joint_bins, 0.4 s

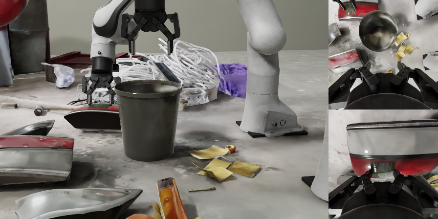R joints -14 21 -1 -120 35 135 19, 570 -336 107, 9 39 -92, -96 26 1, 66. L joints -24 -12 0 -127 -6 115 39, 436 34 327, -3 -8 -100, -96 27 1, 85. Camera 569 1007 447, -16 -95 -27, -99 17 0

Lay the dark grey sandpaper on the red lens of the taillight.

128 128 128 128 128 128 128 167 128 128 128 128 128 128 128 255
